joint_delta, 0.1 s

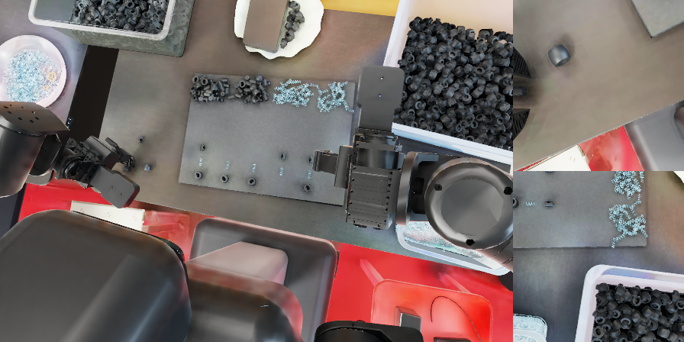R joints 49 -101 -50 -149 -164 24 -75, 271 -214 181, 20 2 -98, 6 -100 -1, 94. L joints -137 51 -175 -156 30 47 -16, 190 268 18, 0 1 -100, -91 42 1, 26. Camera 181 -170 850, 7 18 -98, 19 -97 -16

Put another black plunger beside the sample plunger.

L511491505505508497515499
